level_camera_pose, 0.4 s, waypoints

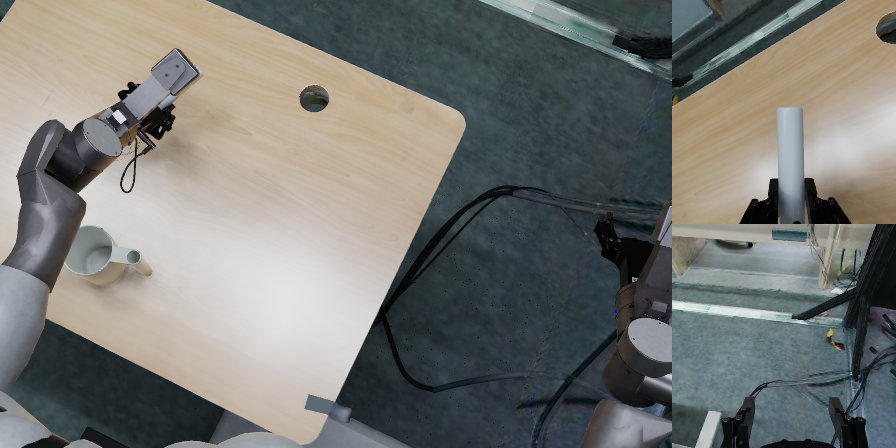R 411 1070 325, 24 57 79, 95 2 -30, 70. L -267 1139 550, 22 75 62, 65 36 -67, 24. Camera 1227, 0 95 30, 100 0 0
R603767331524557579595502470070 L433785387522575562565536433024

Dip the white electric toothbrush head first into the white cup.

L438774383504542591579554471000
